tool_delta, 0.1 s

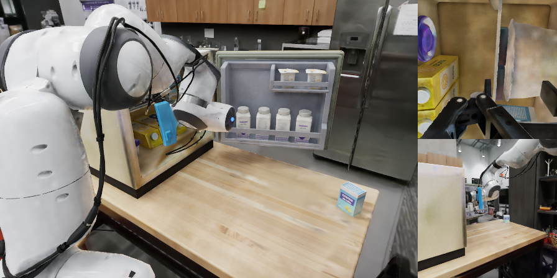R -220 318 914, -80 8 60, -7 -100 3, 60. Camera 622, -2 44 90, 100 4 0

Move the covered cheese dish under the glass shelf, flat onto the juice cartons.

R492501501499499503499
